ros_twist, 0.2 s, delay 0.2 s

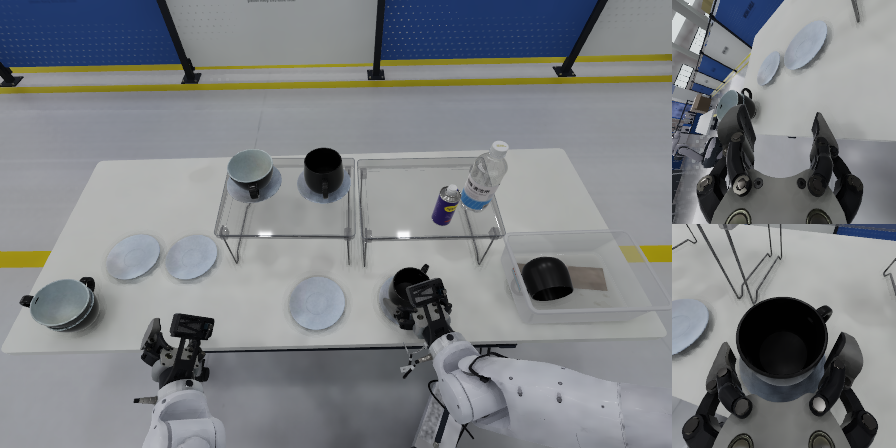R 478 -124 53, 90 29 -32, 31 -95 0, 119. L 387 371 95, 86 41 -31, 10 -72 -68, 78. Camera 157 31 780, 57 1 -82, -1 -100 -2

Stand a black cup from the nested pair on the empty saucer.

right_twist: {linear: {x: 0.000, y: 0.000, z: 0.000}, angular: {x: 0.00, y: 0.00, z: 0.00}}
right_gripper: {position: 0.120}
left_twist: {linear: {x: 0.012, y: 0.117, z: 0.023}, angular: {x: -0.32, y: -0.17, z: 0.46}}
left_gripper: {position: 0.090}
